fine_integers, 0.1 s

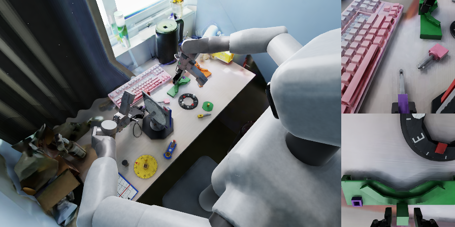R 551 -243 43, 25 4 -97, -13 99 0, 31. L 549 14 31, 24 -84 -50, -96 -27 0, 13. Camera 91 256 798, 37 -36 -85, -69 -72 0
55094,-24307,4257,-1898,28822,286,3064,54898,1413,3123,18262,-13874,10636,1333

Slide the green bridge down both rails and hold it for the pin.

55321,-24371,4343,-1885,28705,246,0,54898,1417,3116,18250,-13870,10653,0
